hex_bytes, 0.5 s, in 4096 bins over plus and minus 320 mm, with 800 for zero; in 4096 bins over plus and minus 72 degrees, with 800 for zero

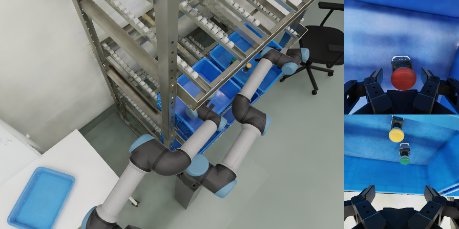R 583 1219 1096, -69 54 47, -55 3 -84, 85. L 144 1373 741, -20 98 10, -59 -3 -81, 66. Camera 1476, 0 88 47, 100 0 0

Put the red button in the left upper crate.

80080080080080080000582186165F82E6948F0005
